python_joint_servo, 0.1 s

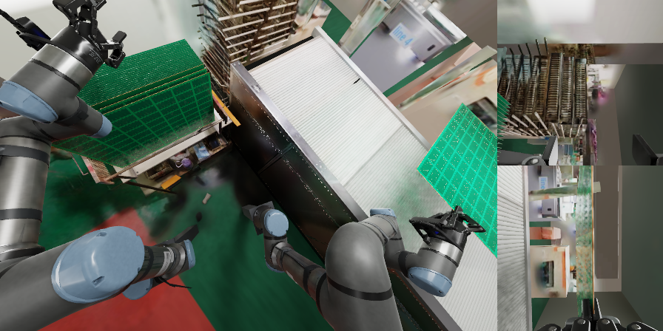R joints -196 -95 -113 28 129 -90, -125 -885 271, 39 -92 0, 0 0 100, 4. L joints -86 -109 -83 13 49 -91, 742 46 349, 80 -61 0, 0 1 100, 70. Camera 182 -100 674, 18 -23 -96, -32 -93 16
right.servo_j([-3.412, -1.658, -1.972, 0.484, 2.245, -1.576])
right.gripper.move(0.004)
left.servo_j([-1.502, -1.902, -1.457, 0.219, 0.851, -1.584])
left.gripper.move(0.070)

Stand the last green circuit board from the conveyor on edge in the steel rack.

right.servo_j([-3.410, -1.660, -1.971, 0.487, 2.244, -1.573])
right.gripper.move(0.000)
